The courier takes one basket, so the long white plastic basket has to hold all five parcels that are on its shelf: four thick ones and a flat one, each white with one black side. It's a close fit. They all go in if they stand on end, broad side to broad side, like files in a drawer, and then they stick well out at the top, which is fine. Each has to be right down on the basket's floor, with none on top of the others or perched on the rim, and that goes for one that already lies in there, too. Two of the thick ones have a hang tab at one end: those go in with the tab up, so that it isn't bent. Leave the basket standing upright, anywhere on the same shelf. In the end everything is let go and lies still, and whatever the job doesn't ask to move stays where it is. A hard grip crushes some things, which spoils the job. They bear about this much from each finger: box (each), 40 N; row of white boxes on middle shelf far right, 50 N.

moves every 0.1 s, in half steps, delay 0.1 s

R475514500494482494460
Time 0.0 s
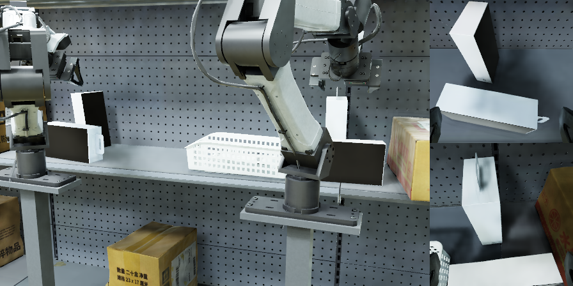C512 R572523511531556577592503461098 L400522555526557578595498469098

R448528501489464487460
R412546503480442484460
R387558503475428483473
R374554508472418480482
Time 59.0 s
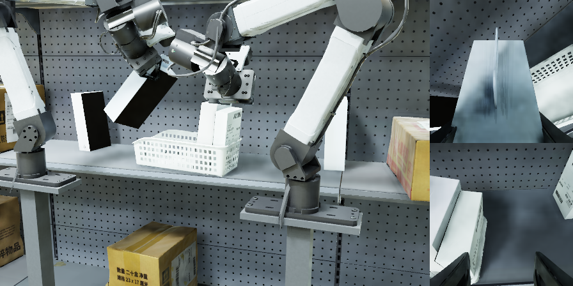C512 R515530511533547582593502462051 L461512538527555579564552442048

R574502542499472498500 L575456504496466391500
R568498549506472498500 L551466512489468407500
R567494553512472498500 L533464516486472416500
R560490551518470496500 L521458518490476434500
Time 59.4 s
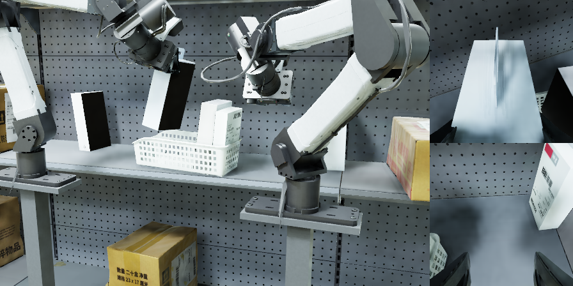C512 R536531515535548580591501460051 L472511537538545581585518450048

R553486549521468495500 L511458519494480447500
R541478545528464495500 L505462513497486461500
R536470543532462493500 L501466510500490470500
R531462540537460491500 L499466509502492476500
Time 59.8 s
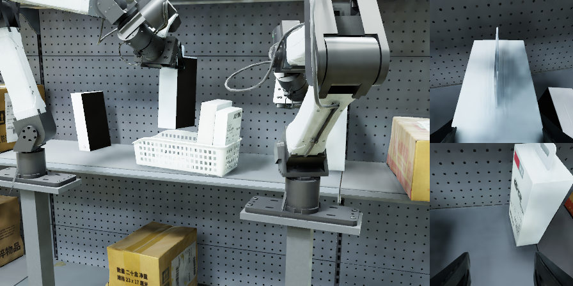C512 R552534519536545582591501459051 L474510538540543581589501455048

R531456540540460488500 L499468509503492478500
R532456538542462486500 L498468507503494478500
R533458535541462484500 L498470507504494482500
R528468531536466483500 L496476508504494488500
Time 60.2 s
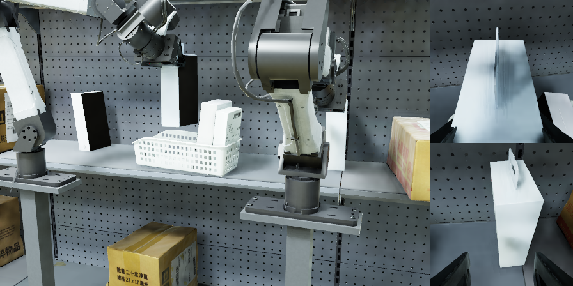C512 R565534521534536587593503463051 L474508538542541581590495456048

R521474524531470485500 L498486505504494494500
R507480521525474487500 L499494504
R499482515519478489500
R489474512519480489500
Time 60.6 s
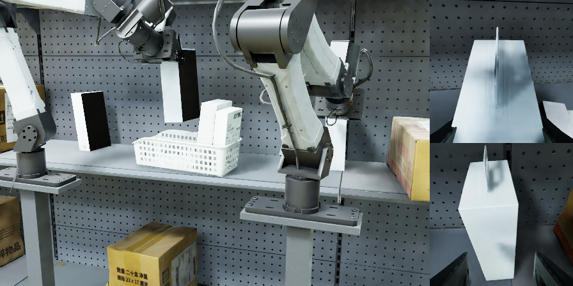C512 R573538523530532590594505467051 L474506539542538583591492458048

R484472510518482490500
R482474508516484490500
R481478507512486492500
R483482506510488492500
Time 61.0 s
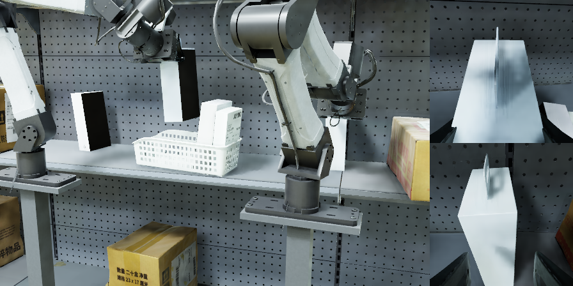C512 R573537523527529592595505470051 L474506539541537583591492459048

R482484504510488492500
R484484503510490492500
R491484503508492493500
R494484502507496495500
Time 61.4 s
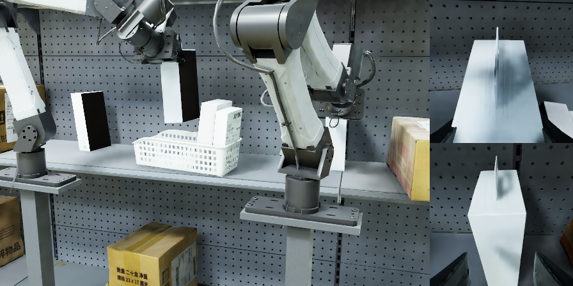C512 R572536524524526594596504474051 L474506539541537583591492459048

R498490501
R500496500
hold
R502506499
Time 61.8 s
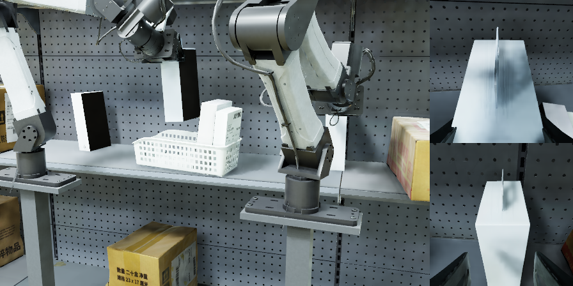C512 R571534524523522595597503476051 L474506539541537583591492459048

R502506499
R502506499
R502506499
R502506499
R502504499
R502504499
R502504499
R502504499
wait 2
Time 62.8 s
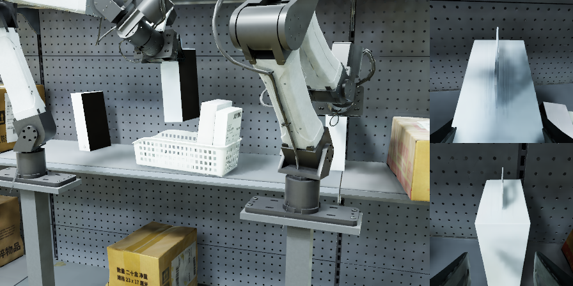C512 R571534524523523595597503476051 L474506539541537583591492459048

hold
R510492509503504497521 L509508495501500502500
R517484519508506493521 L519516489503498503500
R520484533510506492512 L528524484504498505500
R519478542512504492500 L531526481504498505500
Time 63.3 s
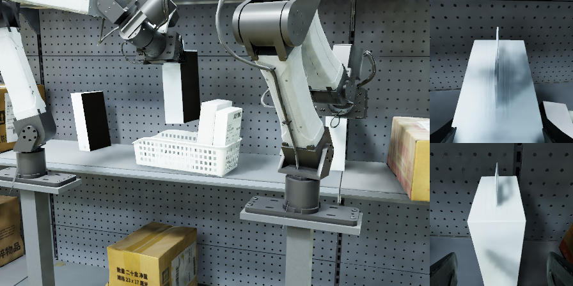C512 R573536525525524594596503473071 L476508539540538583591494459048

R516474554512502492500 L531526481
R519470561512502492500 L530522483
R517470562510500492500 L518528490504498494500
R511476556509498495500 L511532494504498492500
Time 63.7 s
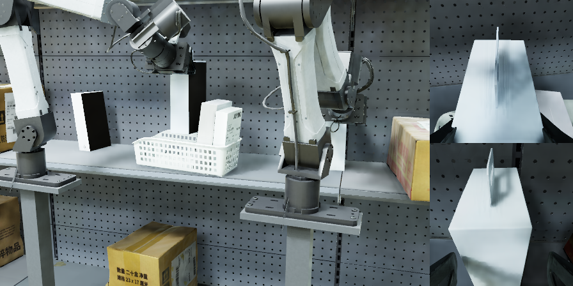C512 R575540532526527593596503473071 L481513536539540583591499458048

R507474538509498495500 L504542499503496490500
R505472526509498495500 L500558500504496492500
R501468516511500494500 L498570501504498494500
R501468515511498494500 L497576499502498495500
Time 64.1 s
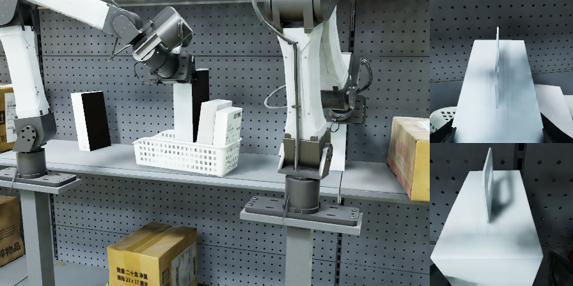C512 R576541536526527593596503473071 L482520535540538583591497458048

R501470515509498497500 L496570499503498497500
R498474513508498497500 L496564499504498499500
R500478513508498497500 L497554499
R499484509 L501548496504496499500
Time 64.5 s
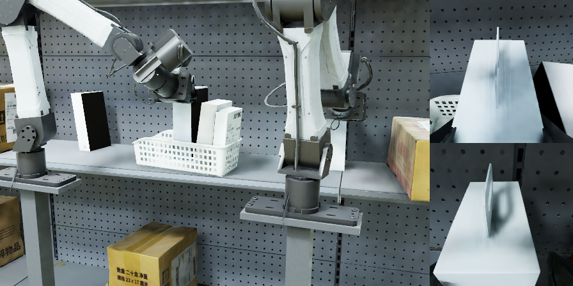C512 R576539537526524594596502473071 L481530536539539584591498458048

R499494503 L504540494504498499500
L506536492503498501500
L499526496
L497518497
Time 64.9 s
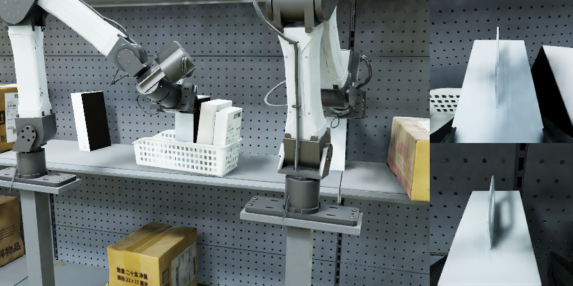C512 R576537538526522594596502473071 L483536535538539584591500459048

L495512498
L495512498
L495512498
L495512498
L495512498
L495512498
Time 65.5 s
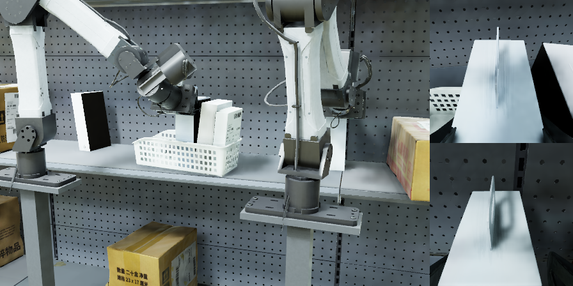C512 R576537538526522594596502473071 L483536535538538584591499459048

L496510499
L497510499
L497508499
L497508499
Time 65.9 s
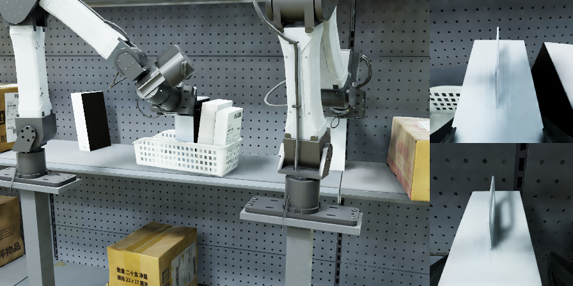C512 R576537538526522594596502473071 L483536535538537585592498460048

L498508501
L498508501
L497508499
L497508499
L497508499
L498508501
L497506499
L499506498
L499506498
L497506499
L499506498
L499506498
L497506499
R500502500498500501495 L498506501501502502514
R500502500498500501495 L498504501501500502513
R500502500498500501490 L500502500501500502508
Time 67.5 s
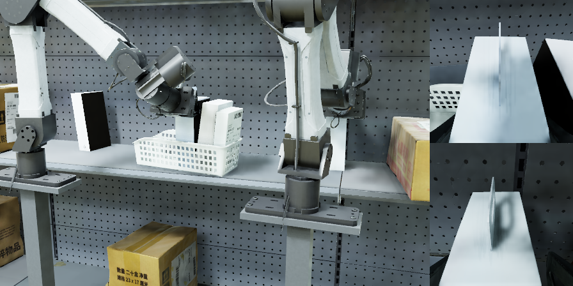C512 R576537538526522594596502473069 L482539534538538584591500459056

R500502500498500501490 L507480502502498495500
R500502500498500501490 L508472504503498490500
R500502500498500501490 L508470504502498489500
R503502501500500500490 L509472501502498489500
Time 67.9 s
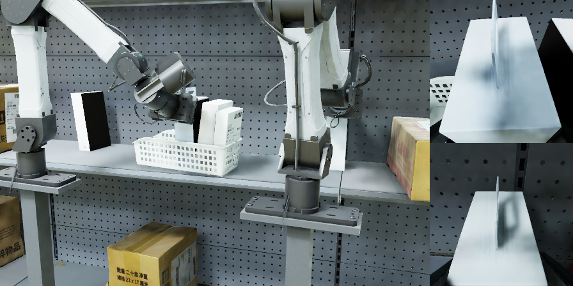C512 R576537538526522594596502473055 L481541534537540584591503458061

R503500501500500500490 L509472501502498489500
R503500501500500500490 L507474502503498490500
R501500502500500500490 L501480504504498492500
R501500502500500500495 L499490503
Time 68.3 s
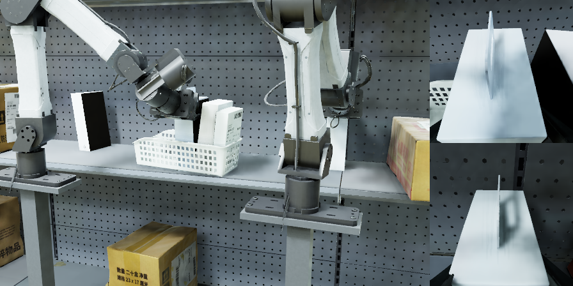C512 R576537537526522594596502473049 L483539534538539584591500458061

R501500502500500500495
R501500502500500500495 L498504501
R501500502500500500505 L496506501
L496506501
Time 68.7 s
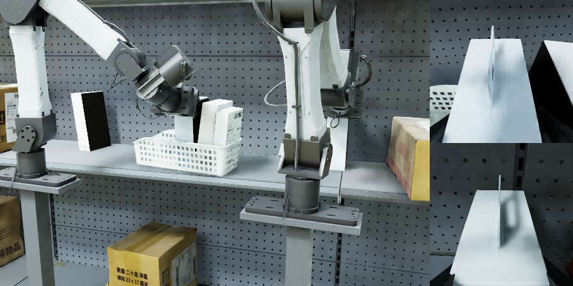C512 R576537537526522594596502473048 L483537534539537584591498459061

L498506501
L497506499
L497506499
L497506499
L496506501
L496506501
L498506501
L497504499
L499504498
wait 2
R499496496495500504500 L489504491499496503500
R498494494489500506500 L476506481
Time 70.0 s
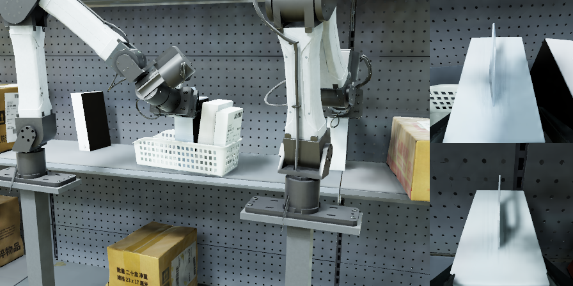C512 R576537538526522594596502473048 L482537534538537585591499459061

R494480483487508505500 L473504471
R491468474485514499500 L476498466
R461440461490516491500 L476494468
R440416455496518482500 L479488471501494496500
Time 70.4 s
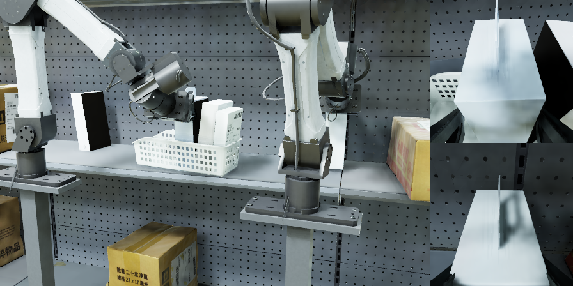C512 R574535536528529592596502471048 L479540530538539584591501459061

R415406451503514478500 L488484470501496496500
R410410447505512477500 L495484468501498496500
R418426446504512480500 L484488472494510502500
R429438446502514482500 L471496478490520508500
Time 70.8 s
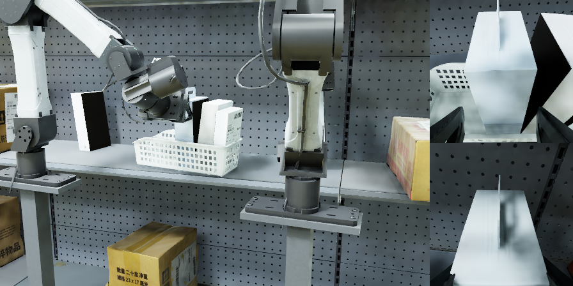C512 R555520531527522594596492474048 L477539524539539584591500458061

R442444448502516482500 L436496512487526511500
R448442448505518483500 L411496537484530514500
R454442446507518485500 L408496566481528511500
R458440447510518486500 L419496585482524508500
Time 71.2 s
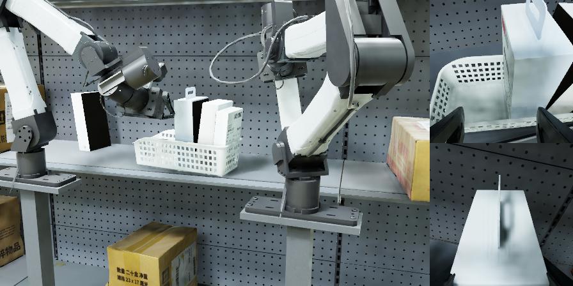C512 R538513525524519595596483479048 L464538528545544578587500450061

R461440444511518488500 L434498591485520505500
R461438444511516488500 L446500589489520504500
R452432440511514490500 L457498578494522500500
R446432441511512488500 L465492571497524497500
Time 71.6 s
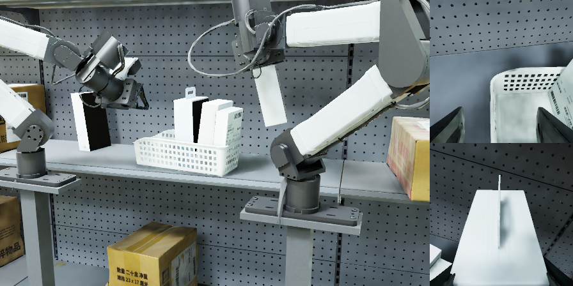C512 R523504517520514597596477483048 L447536548541550576589496454061

R421434443511504490500 L472488560500526494500
R406436444512498492500 L475482557504528492500
R394442450510494505500 L475478551509528489500
R388448456508492516500 L474474547512528487500
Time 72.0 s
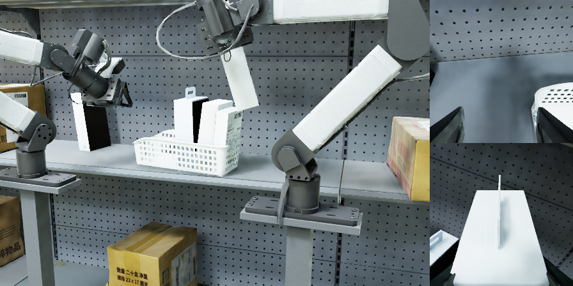C512 R502495508510510599596472493048 L434537562539552576590495458061

R387456474507498532500 L470468542518528485500
R386466489504502541500 L469464538522530484500
R391476508502510548500 L464458536526528483500
R386484520501514551500 L463454534530530483500
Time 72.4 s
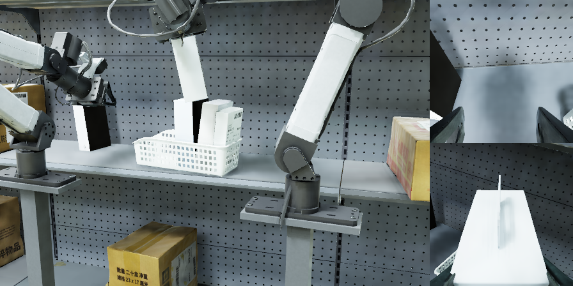C512 R476489504501511599599484501048 L421537571539548579591493459061

R403508549497522541500 L459452533533530486500
R420530574494528532500 L454452533536530488500
R466550603491538518500 L445448536540530488500
R502562622489544506500 L437446537545528489500
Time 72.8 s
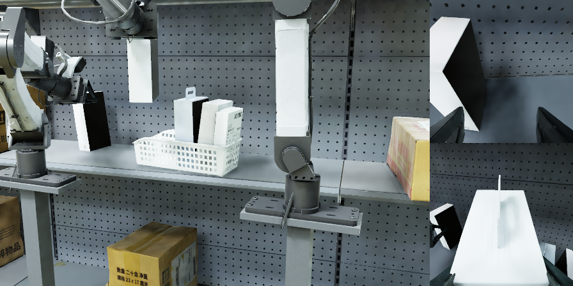C512 R455492512507515599600504493048 L406535578541540582591490459061

R530570623489546491500 L440458534540524486500
R543572618486546479500 L449466530534520488500
R544556603486538477500 L475474519526520491500
R543538589486532477500 L492474513523518494500
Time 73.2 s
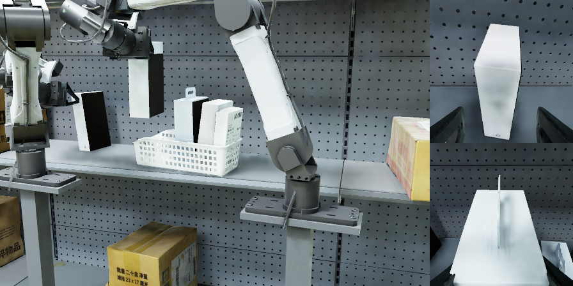C512 R454504534529521593595502469048 L392538584544530585590484459061

R541514562492524484500 L506470506521518499500
R537496544496518489500 L510470503517516500500
R533494520498512488500 L510472499515514499500
R526494508498508488500 L508476499513512500500
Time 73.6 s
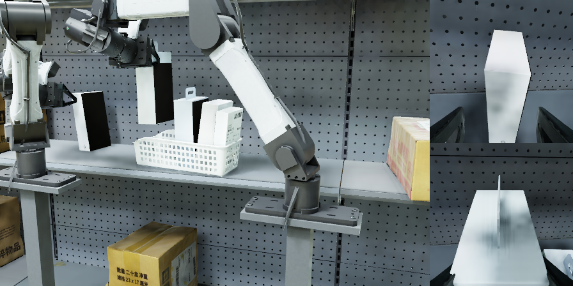C512 R457508545540524588591498459048 L391537585547526584588485456061

R524494502500506487500 L508478499511510501500
R522496501500504487500 L508480499511510501500
R522496503501504489500 L506482500509508501500
R522494503501504489500 L504486501506506500500
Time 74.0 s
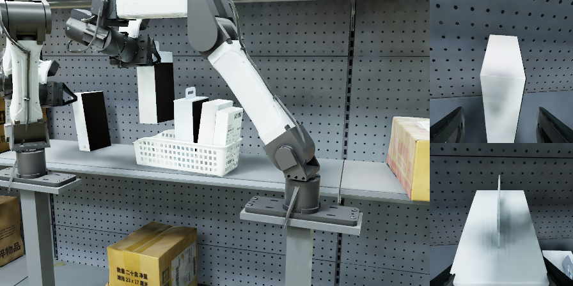C512 R457508545541525588591497458048 L392536585549523584587486453061

R520494502501504489500 L503490501
R518490502501504491500 L501494502
R513488500502502493500 L499496503
R508488499 L497496503
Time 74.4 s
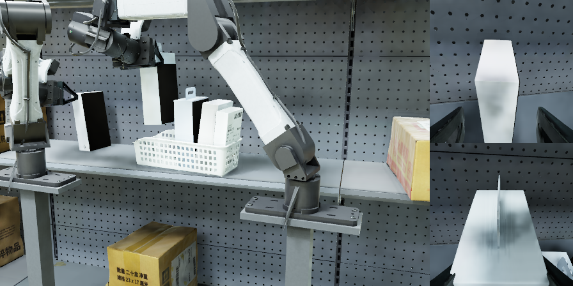C512 R459509546543525587590493457048 L393535585551522583586487450061

R504488499 L497496503
R504490499 L497498503
R502492499
R502492499
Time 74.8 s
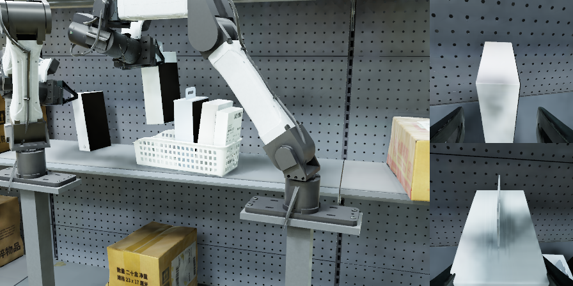C512 R460509546544523587590492457048 L393534585551521583586487450061

R502492499
R500492500
R500494500
R500492500
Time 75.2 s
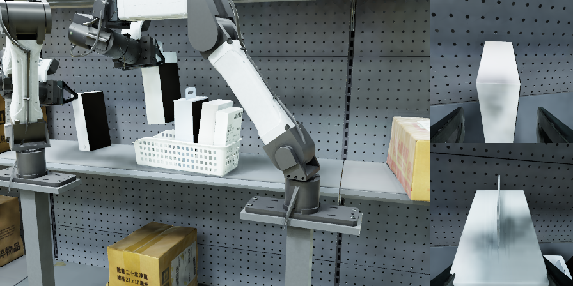C512 R460509546544523587590491457048 L393534585551521583586487450061

R501492497
R501494497
hold
hold
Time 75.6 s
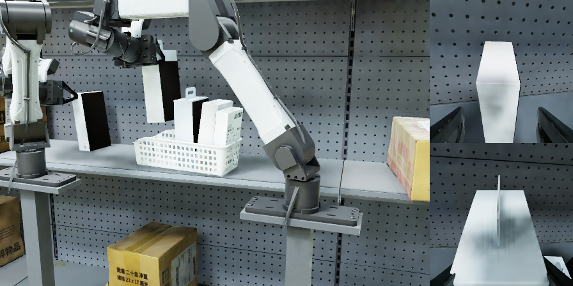C512 R460507546544523587590492457048 L393534585551521583586487450061

hold
R498504501
R498504501
R502512499501500502500 L498498513503496503506
R504520499 L500498525506492506506
R507530495 L506500536508492506500
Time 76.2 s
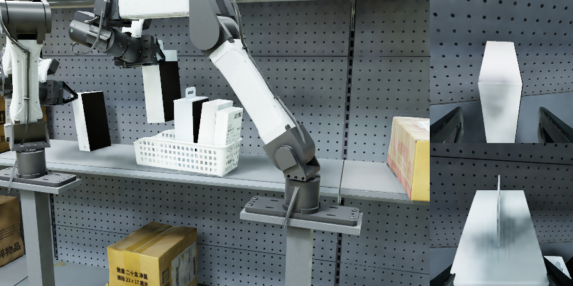C512 R460508545544523587590492457048 L392535586550522584587488452064

R508530497 L516502541508492504500
R504534499 L525506547504494501500
R500534500504502505500 L530508551
R495540504505502507500 L533512546501500497500
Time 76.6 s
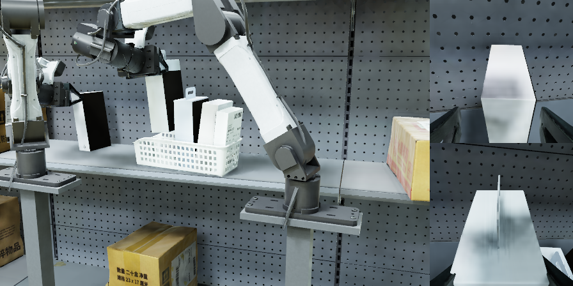C512 R462515544544523587590490457048 L395537592548522585588490453066

R495548504505500509500 L533510541499502498500
R497566503504500505500 L522500526
R497570503504500505500 L513492514
R497560503504500505500 L506490506
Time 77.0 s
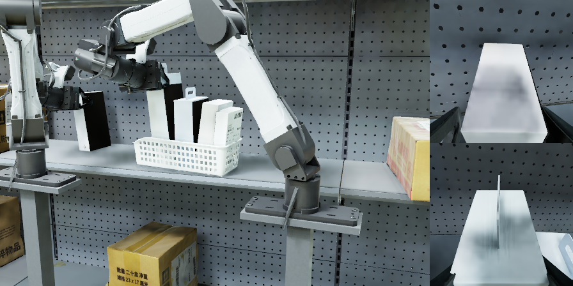C512 R463524544545523587590491456048 L399540597549523584587488452066

R499558503503500503500 L505494502
R501548502 L507494502
R502538499500500500500 L509494501
R504526501 L509496501
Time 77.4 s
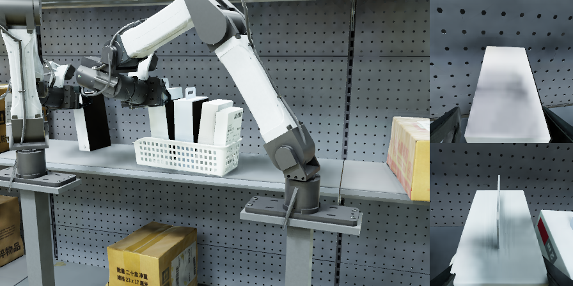C512 R463533544544523587590491456048 L399539598549523584587488453066

R506520500 L504498501
R513518495
R517510494
R515506495
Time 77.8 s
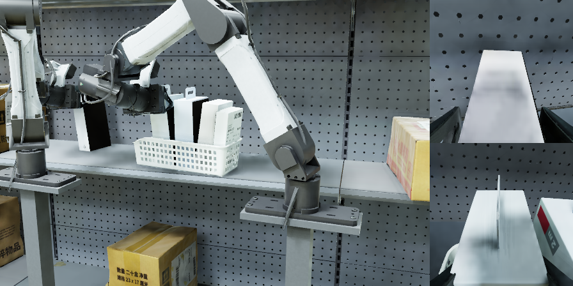C512 R465536543544523587590491456048 L400539598549522584587489452066

R512510498499500498500
R506510500
R504508501
R503506501
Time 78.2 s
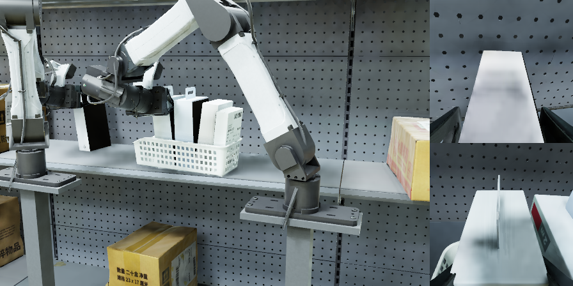C512 R466537542544522587590492456048 L400538598549522584587489452066

R503506501
R503506501
R503506501
R503506501
R503506501
R503506501
R503506501
R503506501
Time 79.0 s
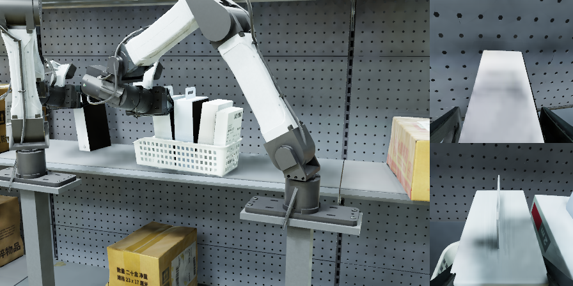C512 R466537542544522587590492456048 L400539598549522584587489452066

R503506501
R503506501
R502506499
R502506499
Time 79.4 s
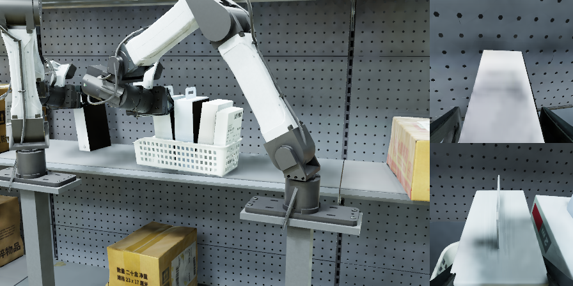C512 R466537542544522587590491456048 L400539598549522584587489452066

R502504499
R502506499
R502504499
R502504499
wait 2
R500502500500500500514 L502500499500500500495
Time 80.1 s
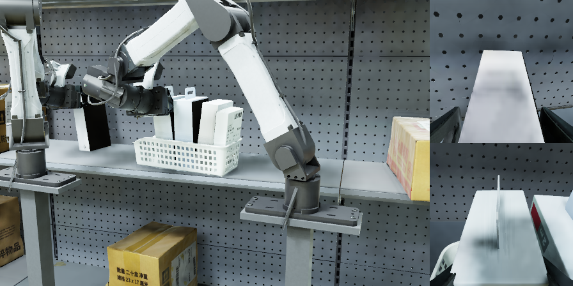C512 R466537542544522587590491456048 L400539598549522584587489452066

R500502500500500500513 L501500497500500500495
R500502500500500500509 L499500498500500500490
R496500499 L499500498500500500490
R493500498 L499500498500500500490
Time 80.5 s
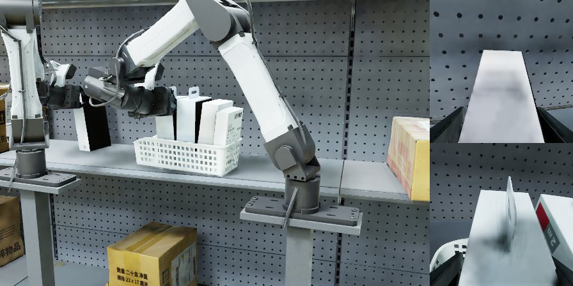C512 R468538542545522586589489456060 L400539598549522584587489452056

R493500498 L502500499500500500490
R493500498 L502500499500500500490
R493500498 L502500499500500500490
R494500500 L499500498500500500490
